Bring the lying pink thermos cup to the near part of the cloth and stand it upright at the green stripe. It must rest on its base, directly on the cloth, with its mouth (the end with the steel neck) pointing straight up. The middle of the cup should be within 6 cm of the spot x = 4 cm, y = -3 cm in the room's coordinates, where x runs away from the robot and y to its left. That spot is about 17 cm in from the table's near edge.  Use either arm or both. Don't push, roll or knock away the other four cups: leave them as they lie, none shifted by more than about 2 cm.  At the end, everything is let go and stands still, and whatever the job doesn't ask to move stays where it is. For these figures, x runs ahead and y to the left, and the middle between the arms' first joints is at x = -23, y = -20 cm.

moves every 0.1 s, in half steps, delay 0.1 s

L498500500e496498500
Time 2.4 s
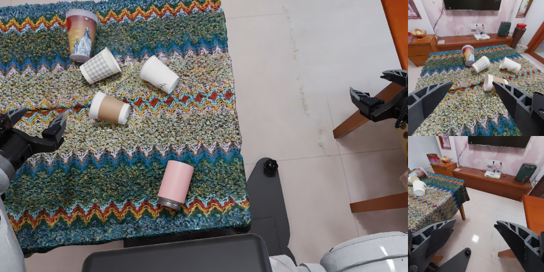C574 R592670332463559572588498547080e583655219 L416671316515558580598499483079e435657193

L494498500500502506500e488496497
L486496499499506516500e474490493
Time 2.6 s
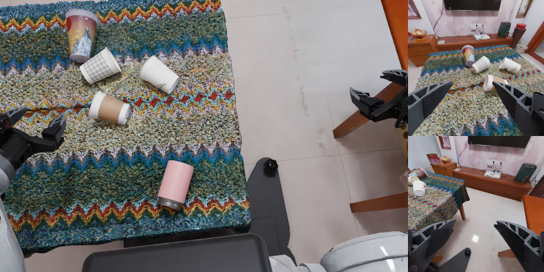C574 R592670332463559572588498547080e583655219 L416671316515558580598499482079e434657193

L478494499499510524500e460484492
L476488503500514528500e447478491
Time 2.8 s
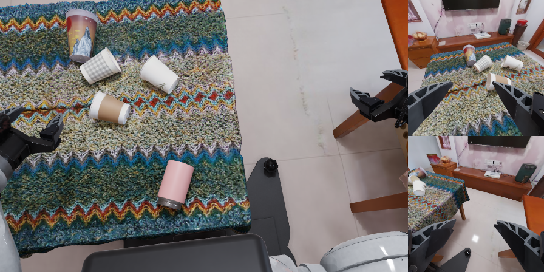C574 R592670332463559572588498547080e583655219 L414670316513559580598506480079e431656192

L472486504500516534500e437470491
L472482506500520540500e429462490
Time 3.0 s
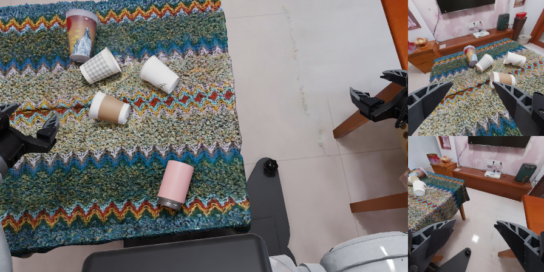C574 R592670332463559572588498547080e583655219 L412669316511560579595516475079e426653192

L476480509498524544500e422452494
L481474513501528548500e414444501
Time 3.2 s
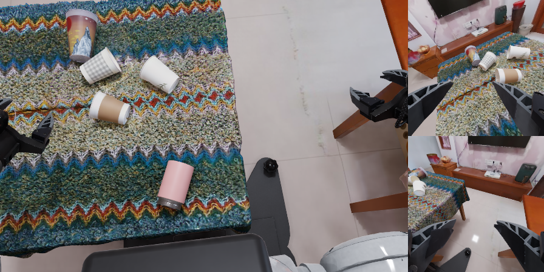C574 R592670332463559572588498547080e583655219 L409667317508561579590530468079e418649191

L491470519501534550500e412434505
L503470520499538552500e411426513
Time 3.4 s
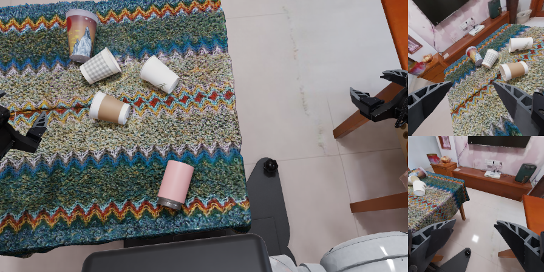C574 R592670332463559572588498547080e583655219 L407664319506562578579545459079e410643191

L515470525501544552500e411418523
L533474526501548552500e416410533
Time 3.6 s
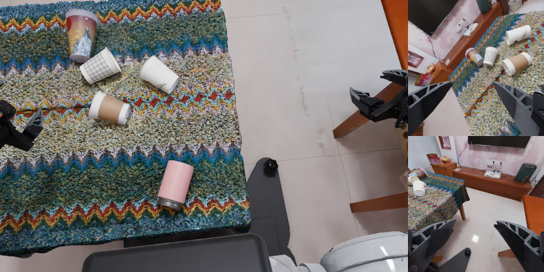C574 R592670332463559572588498547080e583655219 L408661321505563578563558449079e400636193

L545480526499552552500e420404544
L565488521497558550500e429400558
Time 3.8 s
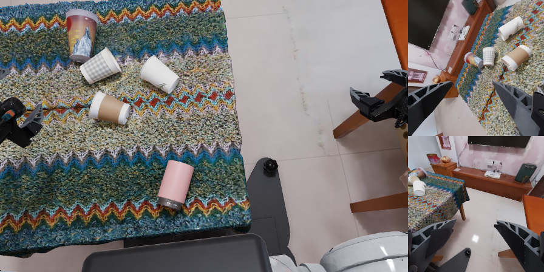C574 R592670332463559572588498547080e583655219 L412658324507564577541568440079e392626197

L579496516497562548500e438398567
L593506509496566546500e450398579
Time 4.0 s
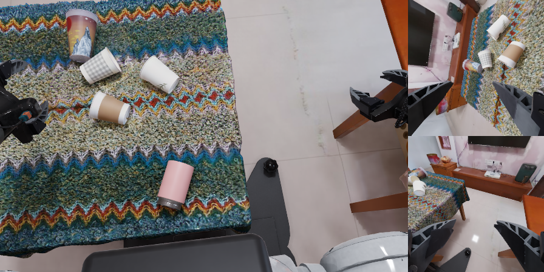C574 R592670332463559572588498547080e583655219 L419657326511566574515573433079e385616203

L602518498494568544500e461400588
L609530484492570540500e475404597
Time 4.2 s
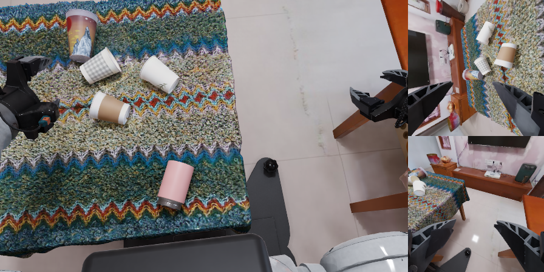C574 R592670332463559572588498547080e583655219 L428658327517569570487572432079e380606211

L614540468490572537500e488410603
L614548456488572533500e502420608
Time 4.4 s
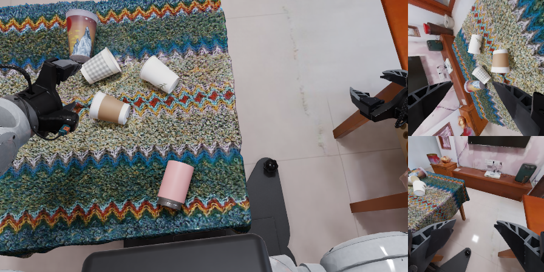C574 R592670332463559572588498547080e583655219 L440661325524574563460567437079e378596221

L607552442486572531500e514426609
L600556428485570527500e526436609
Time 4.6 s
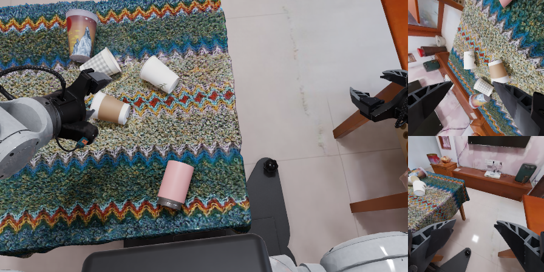C574 R592670332463559572588498547080e583655219 L451666320530580552438558448079e378588232

L592556419485568525500e534446606
L581560409483566523500e544456602
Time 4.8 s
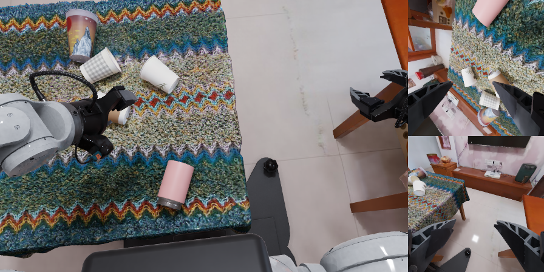C574 R592670332463559572588498547080e583655219 L461671313534585540421549463079e381582243

L571554406483562519500e549466595
L557548405483558517500e551472587
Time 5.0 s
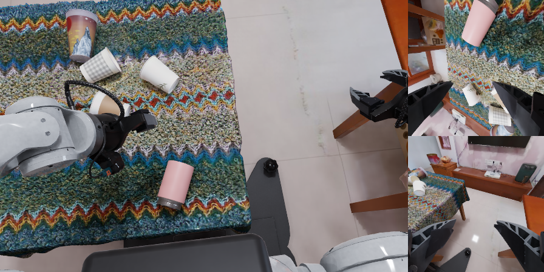C574 R592670332463559572588498547080e583655219 L469677304535590527411541480079e386578253

L547544407483554515500e552480577
L535538414485548513500e552486567
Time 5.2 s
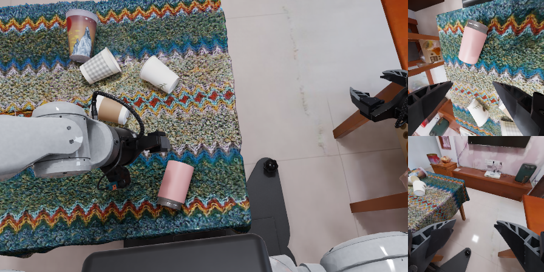C574 R592670332463559572588498547080e583655219 L474681294534593515406535496079e391575262

L526530422487542511500e547490558
L518524433488534509500e543494546
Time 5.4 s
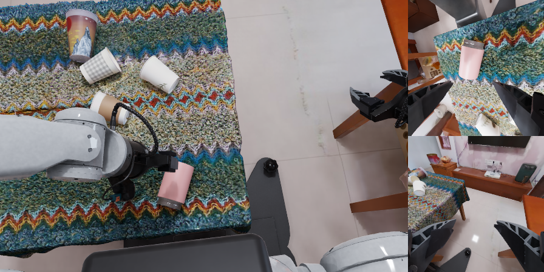C574 R592670332463559572588498547080e583655219 L477685286531595504405531510079e396574268

L513520443490528507500e536498536
L510514457492520504500e525498527
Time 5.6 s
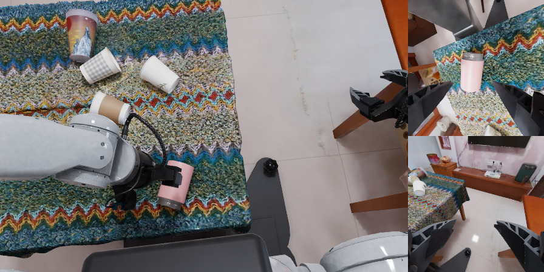C574 R592670332463559572588498547080e583655219 L479687280528596498406528519079e400573272

L505508476494512502500e515500515
L503502490e506500506
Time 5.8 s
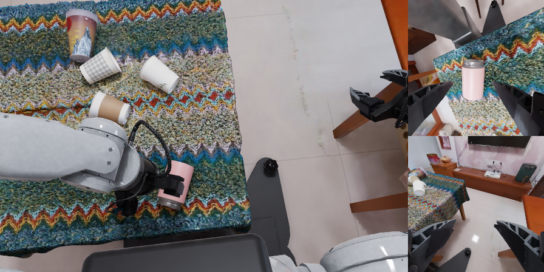C574 R592670332463559572588498547080e583655219 L479689276527596493407528524079e402573275

hold
hold
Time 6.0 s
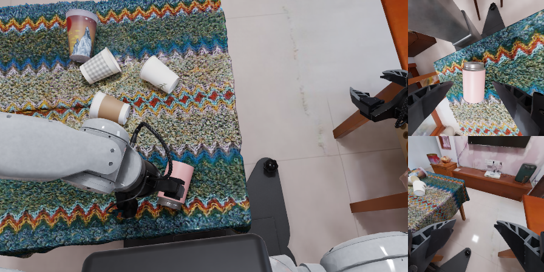C574 R592670332463559572588498547080e583655219 L479689275527596492407528525079e403573275

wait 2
L506530496
L510554491
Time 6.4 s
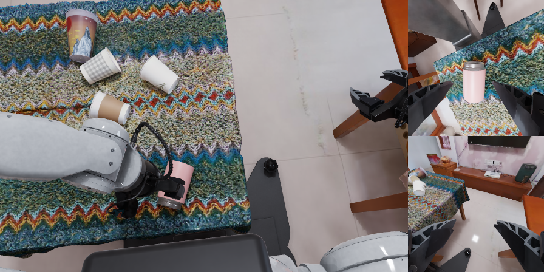C574 R592670332463559572588498547080e583655219 L480690276527596493407528526079e403574276

L509558485500502500500
L504534492
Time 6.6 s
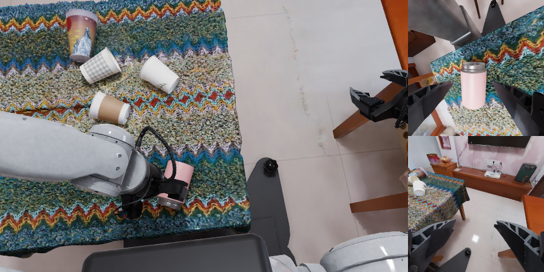C574 R592670332463559572588498547080e583655219 L481695275527596493408528526079e405577279

L504528492e529504522
L506530496e537502526
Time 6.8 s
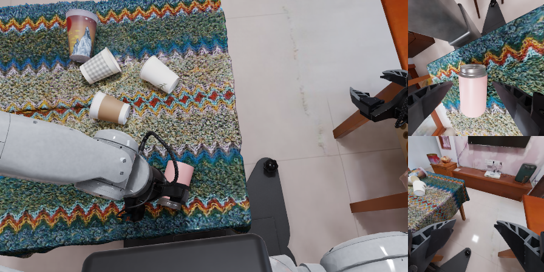C574 R592670332463559572588498547080e583655219 L482698274527596493408528527079e407579281

L502530494
L502524496
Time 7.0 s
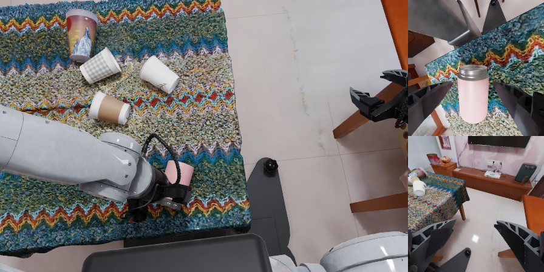C574 R592670332463559572588498547080e583655219 L483701274527596493408528527079e411580284

L502520496
L502516496e529496516
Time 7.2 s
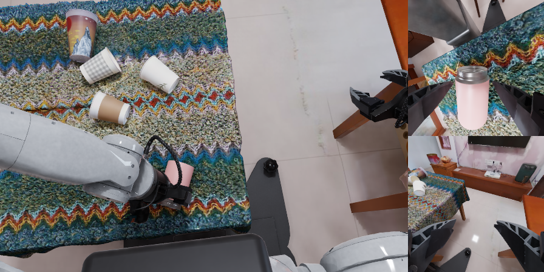C574 R592670332463559572588498547080e583655219 L483703273527596493408528527079e412581285

L502514496e535488518
L498512500
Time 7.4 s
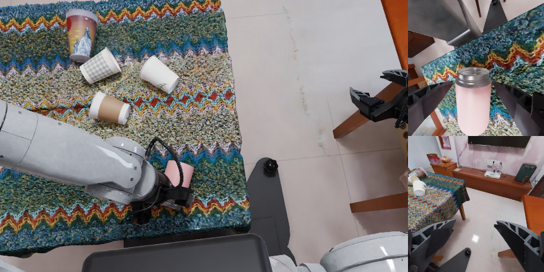C574 R592670332463559572588498547080e583655219 L484705273527596493408528526079e414581286

L498512500
L500512498
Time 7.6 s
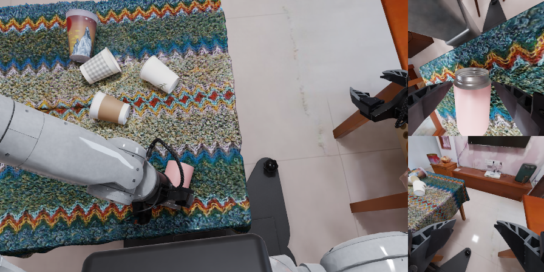C574 R592670332463559572588498547080e583655219 L484706273527596493408528527079e417581287

L500510498e527492511
L498504500e525488509
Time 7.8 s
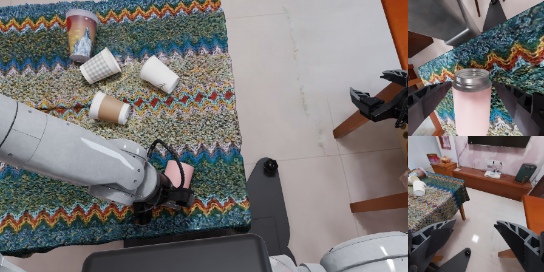C574 R592670332463559572588498547080e583655219 L484707272527596493408528526079e418581288

L494502504
L496500502
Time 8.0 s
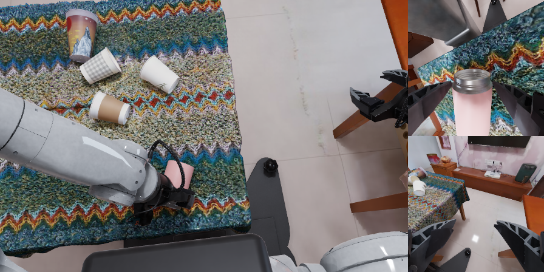C574 R592670332463559572588498547080e583655219 L484707272527596493408528527079e420580289

hold
hold
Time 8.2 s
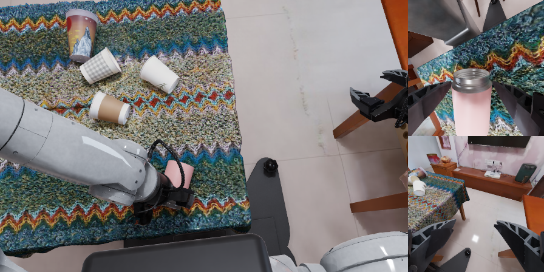C574 R592670332463559572588498547080e583655219 L484707273527596493408528527079e420580289

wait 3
L500500500500500500460
L500500500500500500460
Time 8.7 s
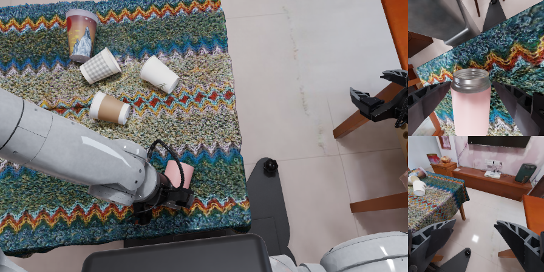C574 R592670332463559572588498547080e583655219 L484707273527596493408528527073e420580289

L500500500500500500460
L500500500500500500460
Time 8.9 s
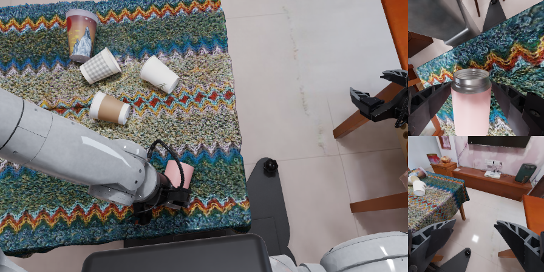C574 R592670332463559572588498547080e583655219 L484707273527596493408528527066e420580289

L500500500500500500460
L494478502498494502490
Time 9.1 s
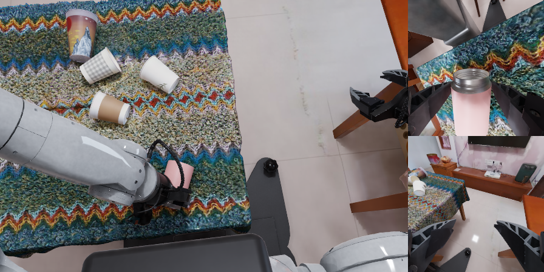C574 R592670332463559572588498547080e583655219 L484707273527596493408528527067e420580289

L488454505496488502490
L469440518492478500490
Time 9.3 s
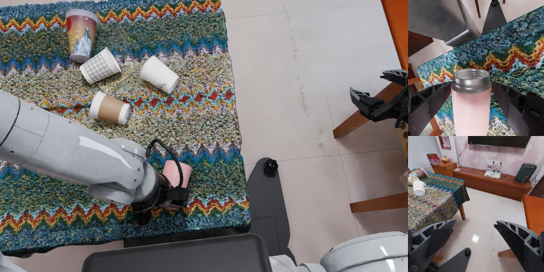C574 R592670332463559572588498547080e583655219 L482704272526596492406527523067e418578287

L449438529490470503490
L434440536490464505490
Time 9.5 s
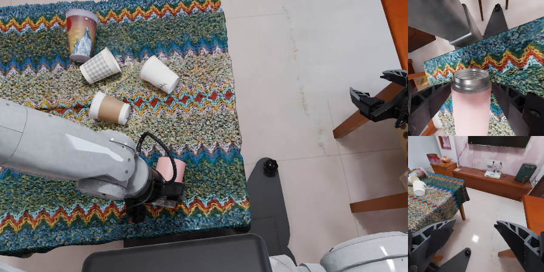C574 R592670332463559572588498547080e583655219 L479698274526596491405527514067e413572283

L430440536490464503490
L457464524494480502490
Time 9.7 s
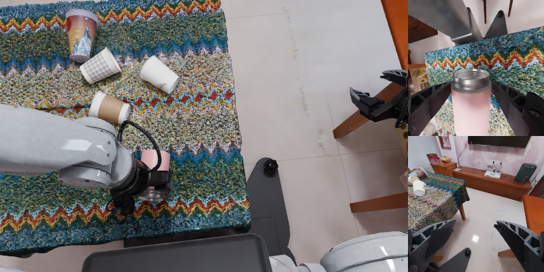C574 R592670332463559572588498547080e583655219 L472692277526596490403526500067e407567276

L485488513500494502490
hold
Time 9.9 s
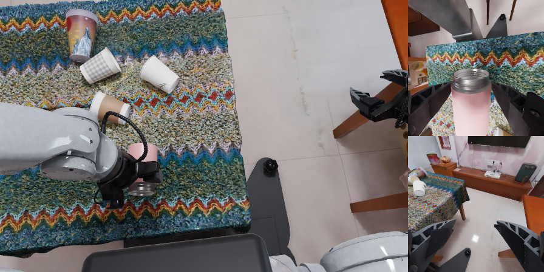C574 R592670332463559572588498547080e583655219 L468690279526596490403525494067e404564272

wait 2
L500500502500498498490e494502496
L496500504496490492490e483504487
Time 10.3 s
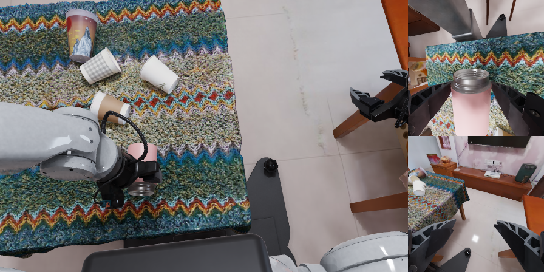C574 R592670332463559572588498547080e583655219 L468689279526596490403525494067e404564271

L490498507493478486490e468510472
L483498513489464481490e454514456
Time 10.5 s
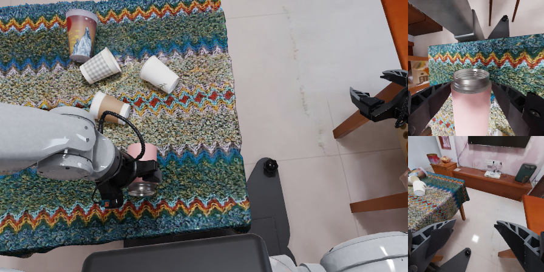C574 R592670332463559572588498547080e583655219 L468689279530595489405529489067e402565270

L483496513487456473490e443522443
L481494519484446467490e438532429
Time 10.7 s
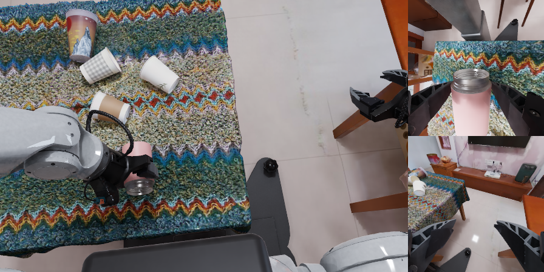C574 R592670332463559572588498547080e583655219 L467689280539591490410536475067e397567265

L483490521484438459490e435542415
L483486525485434451490e437552405
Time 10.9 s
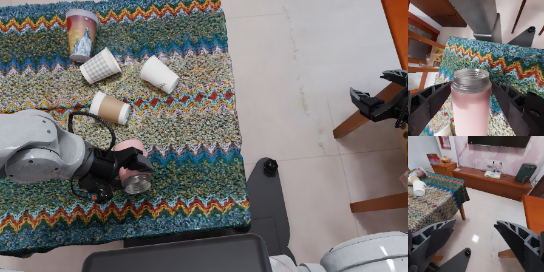C574 R592670332463559572588498547080e583655219 L466688282553585494422545456067e390570257

L481484527485428445490e442562397
L478484531485424441490e452574390
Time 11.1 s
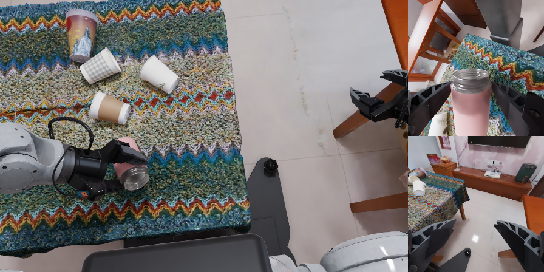C574 R592670332463559572588498547080e583655219 L465686285568573504445555437067e384576247

L476484533487422437490e464584388
L472486534486422435490e478592389
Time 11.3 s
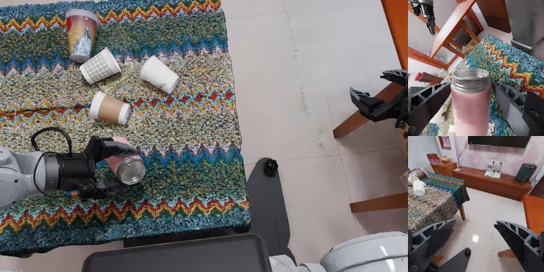C574 R592670332463559572588498547080e583655219 L463683288579557521477560423067e380583236

L467490528488422433490e494596394
L465498522490424434490e509600399
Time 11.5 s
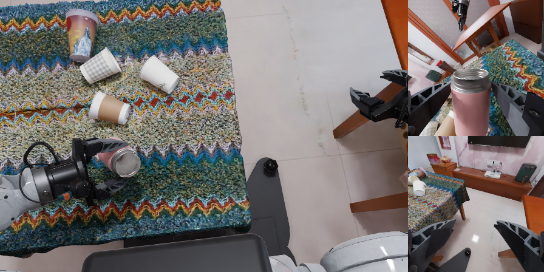C574 R592670332463559572588498547080e583655219 L460681292582539542514558420067e378593225

L469506516488428435490e521602411
L466518504487432439490e532596418
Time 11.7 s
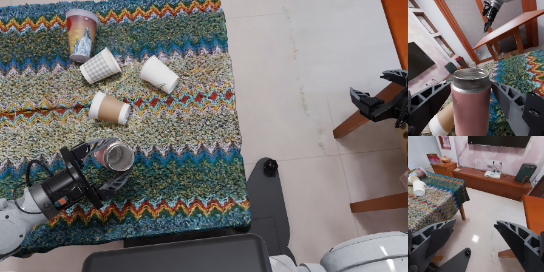C574 R592670332463559572588498547080e583655219 L457680295575522563548548426067e379603216

L474526497489438443490e538590432
L483530491489446449490e541582446
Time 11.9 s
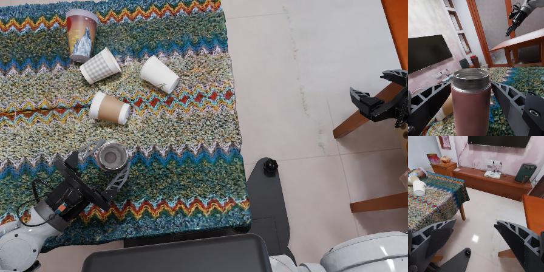C574 R592670332463559572588498547080e583655219 L454682295561510578573532439067e382612208

L491530488490456456490e542568458
L497526486492464464490e536554466
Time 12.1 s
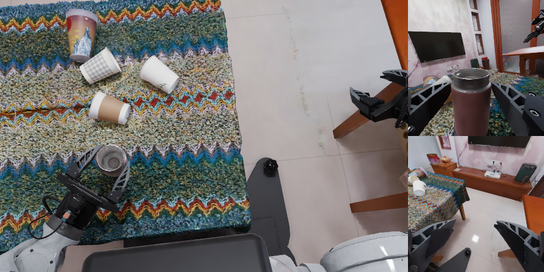C574 R592670332463559572588498547080e583655219 L452685295547503588587516453067e386620203

L501522488495474474490e529540476
L504514494495486484490e517524487
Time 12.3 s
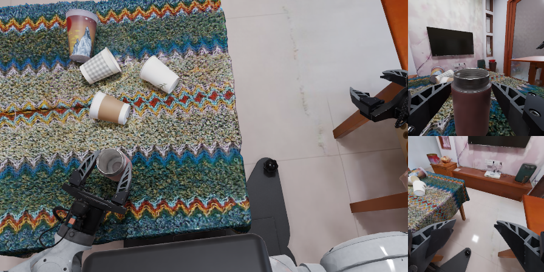C574 R592670332463559572588498547080e583655219 L452687293537501593593505463067e390625200

L500506498498494494490e506508496
hold
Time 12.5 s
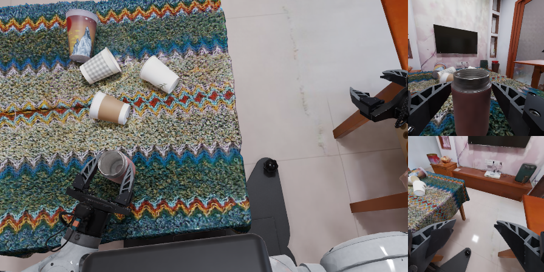C574 R592670332463559572588498547080e583655219 L452689293533501594594500467067e391627198

hold
hold
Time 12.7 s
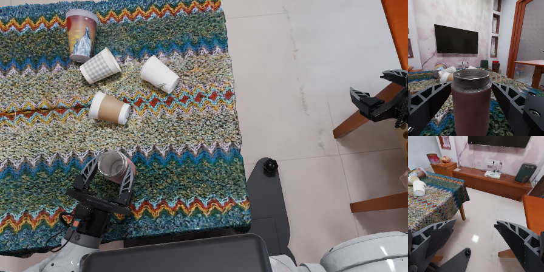C574 R592670332463559572588498547080e583655219 L452689293532501595595500468067e391627198

hold
L500504500
L500508500
